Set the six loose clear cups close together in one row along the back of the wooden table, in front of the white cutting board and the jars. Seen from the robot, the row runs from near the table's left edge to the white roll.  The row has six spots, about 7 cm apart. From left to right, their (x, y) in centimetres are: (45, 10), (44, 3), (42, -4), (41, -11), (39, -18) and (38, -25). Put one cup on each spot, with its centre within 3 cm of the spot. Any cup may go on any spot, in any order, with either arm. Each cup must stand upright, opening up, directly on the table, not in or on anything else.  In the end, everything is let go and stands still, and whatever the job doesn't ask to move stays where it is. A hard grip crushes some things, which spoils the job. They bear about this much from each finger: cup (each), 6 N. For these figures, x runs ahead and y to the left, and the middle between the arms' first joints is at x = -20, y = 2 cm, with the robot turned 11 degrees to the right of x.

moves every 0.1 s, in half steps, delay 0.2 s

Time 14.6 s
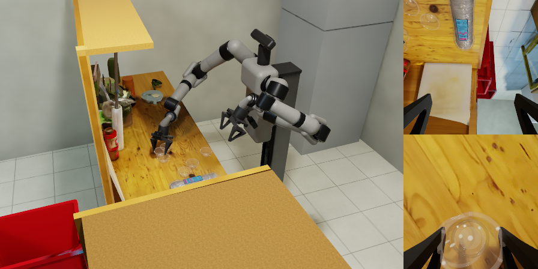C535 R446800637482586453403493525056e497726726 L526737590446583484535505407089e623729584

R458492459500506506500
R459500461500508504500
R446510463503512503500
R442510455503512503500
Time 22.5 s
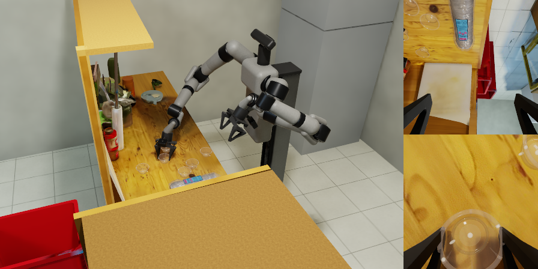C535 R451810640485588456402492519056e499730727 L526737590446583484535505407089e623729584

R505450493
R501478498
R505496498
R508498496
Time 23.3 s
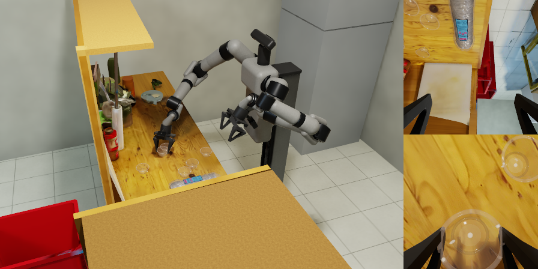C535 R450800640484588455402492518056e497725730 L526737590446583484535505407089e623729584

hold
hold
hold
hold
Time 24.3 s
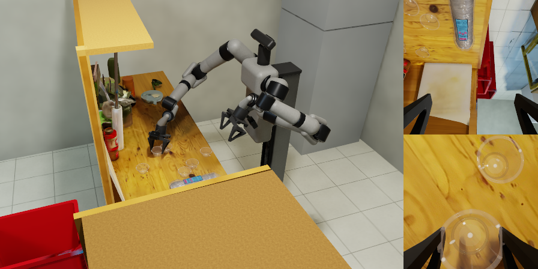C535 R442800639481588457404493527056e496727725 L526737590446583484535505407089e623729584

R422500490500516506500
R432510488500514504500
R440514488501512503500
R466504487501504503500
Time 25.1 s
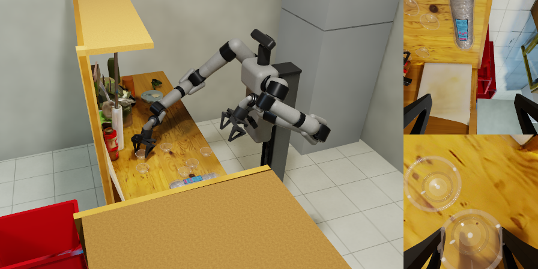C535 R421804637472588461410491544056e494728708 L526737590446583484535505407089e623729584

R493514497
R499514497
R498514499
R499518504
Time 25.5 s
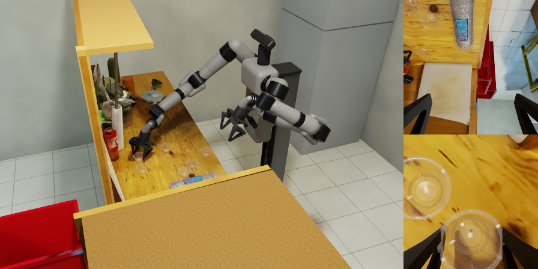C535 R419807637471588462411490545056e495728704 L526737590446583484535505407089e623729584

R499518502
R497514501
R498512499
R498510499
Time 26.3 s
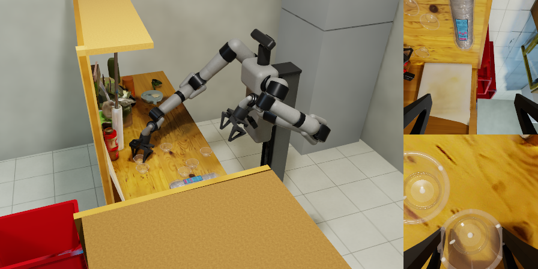C535 R419811637471588461411490545061e495729702 L526737590446583484535505407089e623729584

R497502503
R496502505
R496502505
R499502504
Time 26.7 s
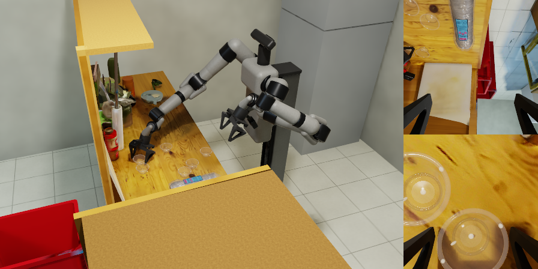C535 R419811637471588462411491545079e495730701 L526737590446583484535505407089e623729584

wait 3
R498486499
R497472497
R501454496
R501440498
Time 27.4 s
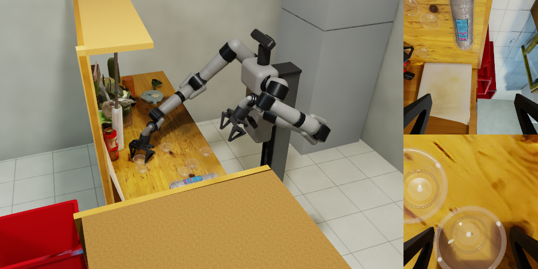C535 R419811637471588463411490545079e495729702 L526737590446583484535505407089e623729584

R522450517497494501507
R543466539500490500507
R543488550501492498505
R543502557501494496500
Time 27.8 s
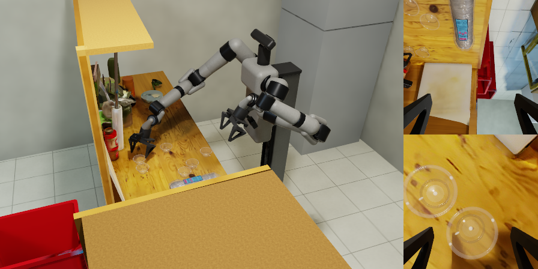C535 R422800637472587460409489541083e494727709 L526737590446583484535505407089e623729584

R555504553501490496500
R567502549500488496500
R542504537500494496500
R540506541499494497500
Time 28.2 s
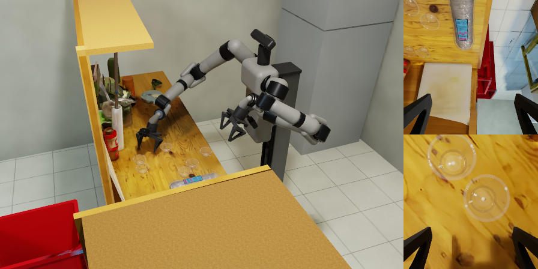C535 R431799646475588459406490534085e496725725 L526737590446583484535505407089e623729584

R554502537499490497500
R564506545500488496500
R543508539500494496500
R534504530500496496500
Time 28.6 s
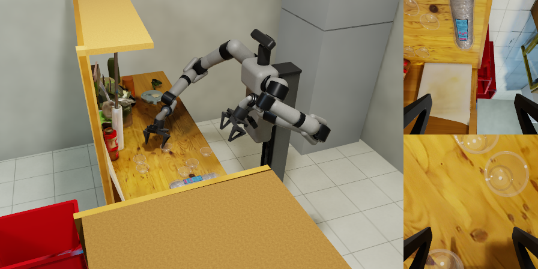C535 R440799653479588457404490527085e498723735 L526737590446583484535505407089e623729584

R535504521500494496500
R537504516498494495500
R530504516498496495500
R527504514
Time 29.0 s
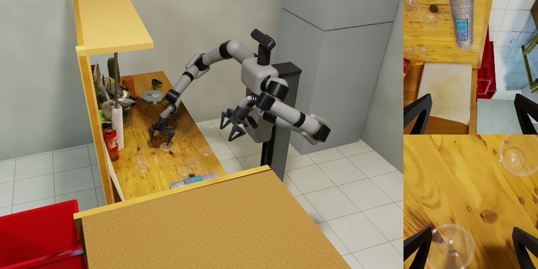C535 R445800659481588457403490523085e501720742 L526737590446583484535505407089e623729584

R527504508500496496500
R524504505
R519502505
R518498504
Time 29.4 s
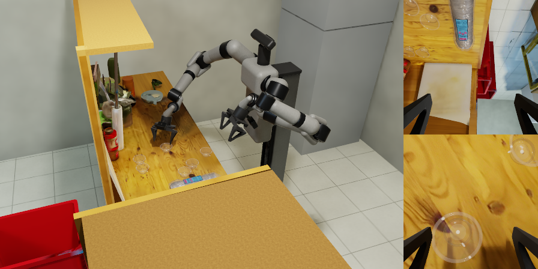C535 R448800662482588457403491521085e502718745 L526737590446583484535505407089e623729584

R519502507497498497500
R519504505
R515504506
R513502500
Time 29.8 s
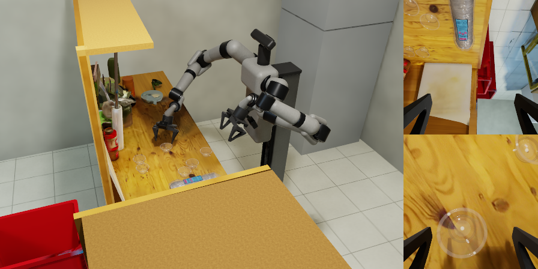C535 R450800663483588456402490519085e503717746 L526737590446583484535505407089e623729584

R510500495
R510500495
R510500495
R510500497
R509500499
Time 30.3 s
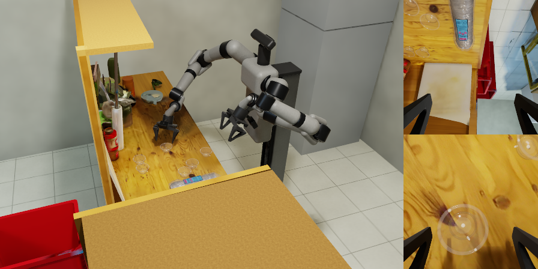C535 R451800664483588456402491519085e503717747 L526737590446583484535505407089e623729584

R504502500
hold
hold
hold
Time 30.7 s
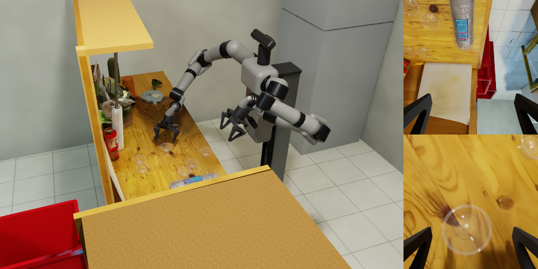C535 R452800664484588455402492519085e504718747 L526737590446583484535505407089e623729584

R503528499
R505554498
R504564500
R499556504
R491526501502498505471
R491508501502498505471
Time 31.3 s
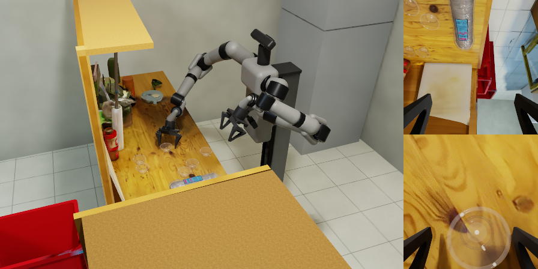C535 R454809663487588454402495519085e504722746 L526737590446583484535505407089e623729584

R489500502502500505482
R488500504
R490500505
R490500505
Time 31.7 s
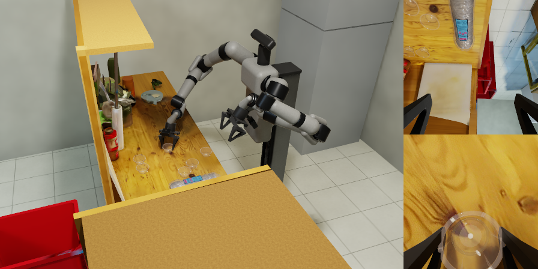C535 R454811662486588454402495519055e504724745 L526737590446583484535505407089e623729584

R492500505
R494478504
R495456502
R497436501
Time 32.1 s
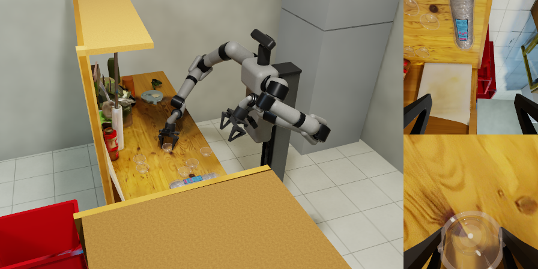C535 R454811663485588455402493519056e504723745 L526737590446583484535505407089e623729584

R500426496
R501454496
R503482499
R506496500
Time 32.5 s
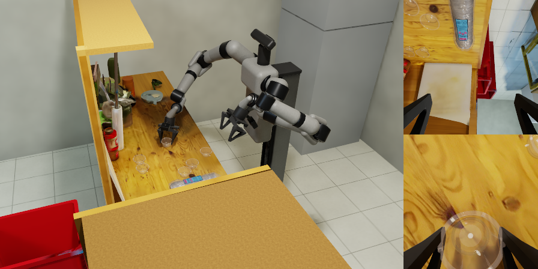C535 R452800663484588456402491518056e504718747 L526737590446583484535505407089e623729584

R506498500
R507498498
R508498496
R505498498
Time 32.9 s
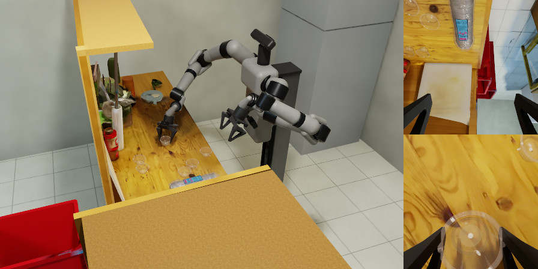C535 R452800663484588456402491519056e503717747 L526737590446583484535505407089e623729584

R503498499
hold
hold
hold
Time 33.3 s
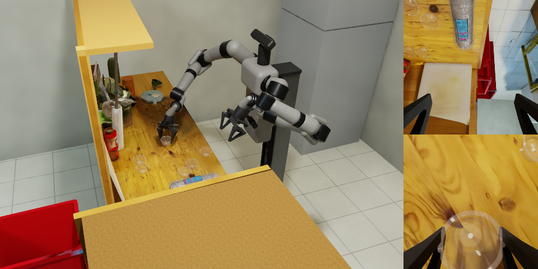C535 R453800663484588455402492519056e503717746 L526737590446583484535505407089e623729584

hold
R472500494500504500500
R443500487500510500500
R442500485499510502500
R445498482499510502500
R434500482502512501500
R429500484502512501500
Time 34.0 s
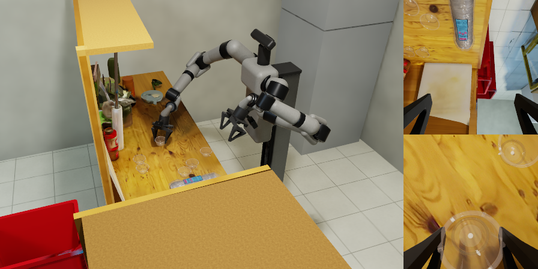C535 R444800661481588456404492525056e501719743 L526737590446583484535505407089e623729584

R429496478500510504500
R427498479500510504500
R430502482501512503500
R430506482503512503500
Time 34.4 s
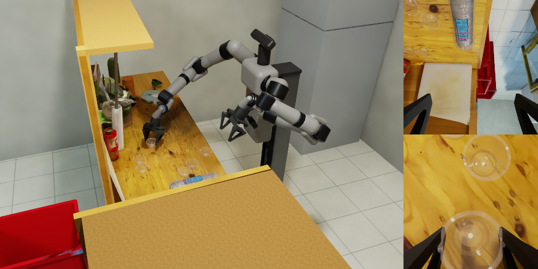C535 R431800658478588458406492534056e498722734 L526737590446583484535505407089e623729584

R433512479502510505500
R444514479501508503500
R462520482
R475524486501502503500
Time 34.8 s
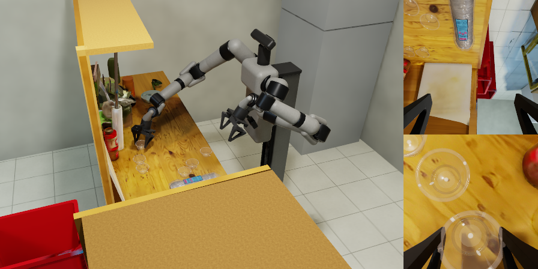C535 R418802656473588462410491543056e495725723 L526737590446583484535505407089e623729584

R484526492
R487522495
R494516500
R497516501
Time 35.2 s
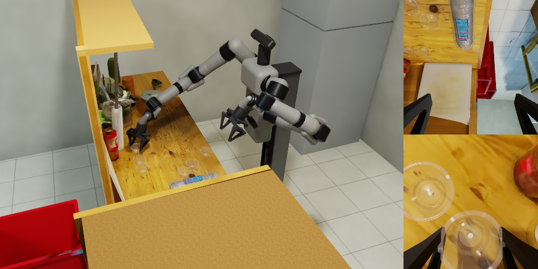C535 R413806654471588462411490545056e494726715 L526737590446583484535505407089e623729584

R497516501
R501520503
R503520503
R501518503
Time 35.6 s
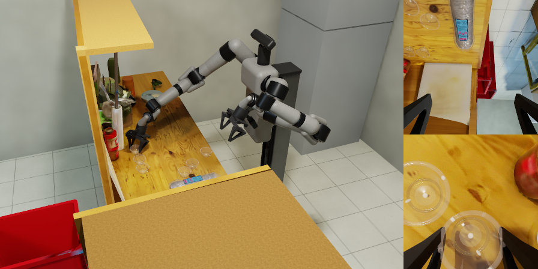C535 R412808654471588462411490545056e494727712 L526737590446583484535505407089e623729584

R499514504
R499512502
R499512502
R499510502502498501524
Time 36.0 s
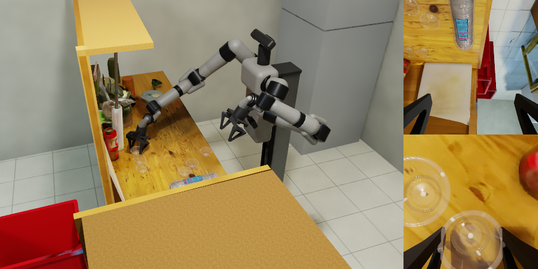C535 R412810654471588462411490545056e494728711 L526737590446583484535505407089e623729584

R501508503502498501524
R501506503502498501515
R501504503
R501504503
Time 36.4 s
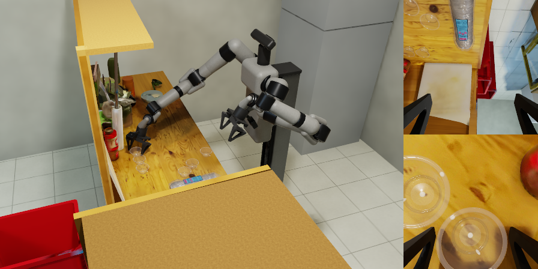C535 R412811654471588462411490545079e494728711 L526737590446583484535505407089e623729584

R499504502
hold
hold
hold
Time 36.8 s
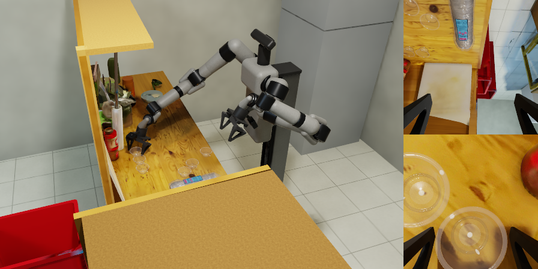C535 R412811654471588462411489544079e494729711 L526737590446583484535505407089e623729584

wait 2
R498486499
R498472499
R500454500
R498438499
R503426514
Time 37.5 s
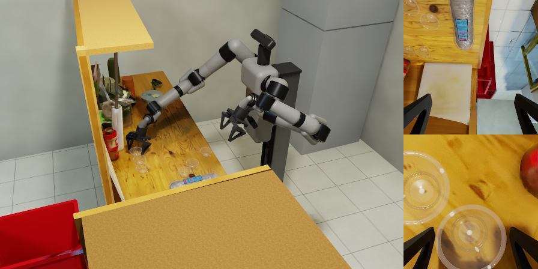C535 R413810654471588463411489544079e494728712 L526737590446583484535505407089e623729584

R512420530
R518426549
R520434561
R514462542
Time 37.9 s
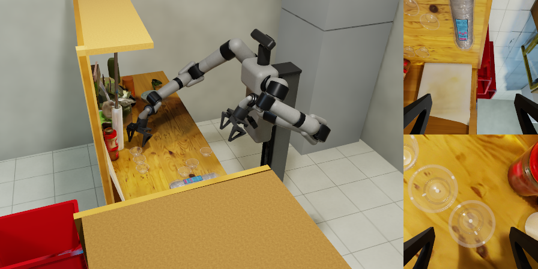C535 R415796656471588461410490543079e494723721 L526737590446583484535505407089e623729584

R506486519
R505498498
R506500496
R508500495
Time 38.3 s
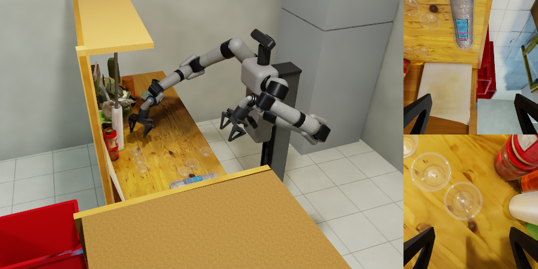C535 R416789664470588463411488544079e495718730 L526737590446583484535505407089e623729584

R507500494
hold
hold
hold
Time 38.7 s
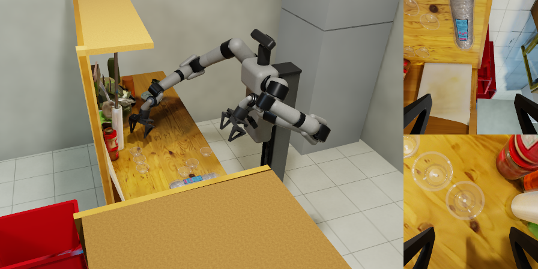C535 R416790664470588463411489544079e495718730 L526737590446583484535505407089e623729584

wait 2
Le500500500
L496502500504498501500e498502499
L492502504510496502500e496502499
L488504504516496502500e495504496
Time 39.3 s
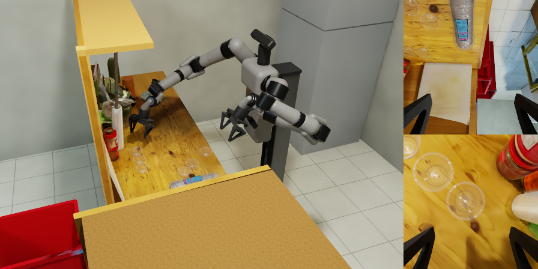C535 R417790663471588462411489545079e495718730 L525737590446583484536506407089e623729584

L481502506518494503500e491504495
L476502506522492504500e489506494
L472500507526490505500e489508494
L470502506530490505500e488510493
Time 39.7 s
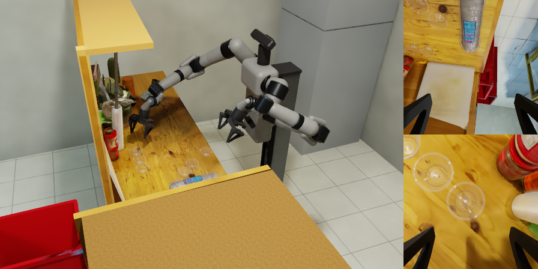C535 R417790663471588462411489545079e495718730 L523738591447584492539516409089e622730583

L466500506533488504500e486510493
L461498507535486504500e484510492
L457496507538486506500e482512491
L452496508540486506500e482514491
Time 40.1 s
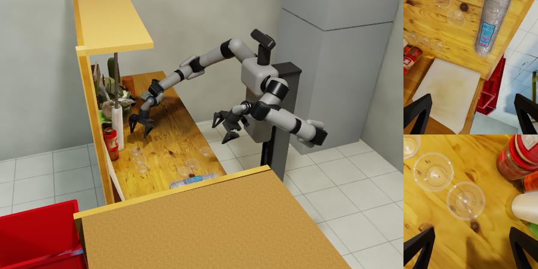C535 R417790663471588462411489545079e495718730 L516739592445583508546539420089e619732582

L450496507540484506500e480514490
L446494508543482505500e478512490
L443496509545482504500e476514491
L441494510544482503500e472514490
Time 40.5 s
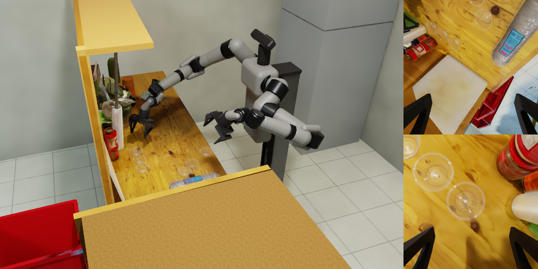C535 R417790663471588462411489545079e495718730 L508740594442577524552559438089e616734580

L441494510544482502500e472512490
L439496514544482502500e470512489
L437500515545480500500e469512491
L436500517544480497500e467510492
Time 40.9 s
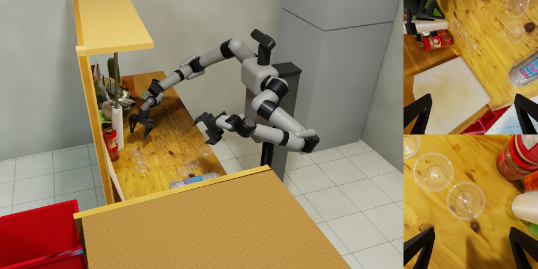C535 R417790663471588462411489545079e495718730 L496741597438567541558574467089e610737578

L440504523543482495500e465508491
L441508527539482493500e462508492
L443514532538482491500e462508494
L447518540535484487500e462506494
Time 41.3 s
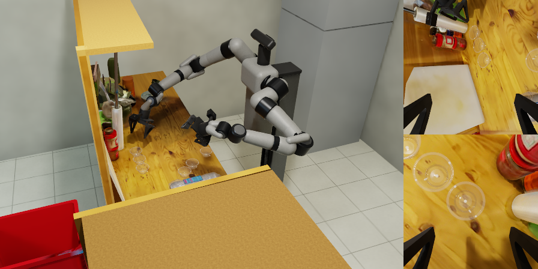C535 R417790663471588462411489545079e495718730 L484744601434555551564577500089e604739576

L452520544531484486500e460502494
L458526550528486483500e461500496
L465530555524486481500e461500496
L471534560522488481500e460498498
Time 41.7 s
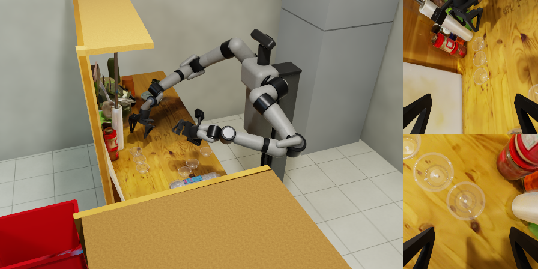C535 R417790663471588462411489545079e495718730 L475750609434549557571565526089e597740575

L480538565517488478500e462496499
L490542567513490477500e462494499
L498542568508492478500e464492499
L508542569505494476500e464490499
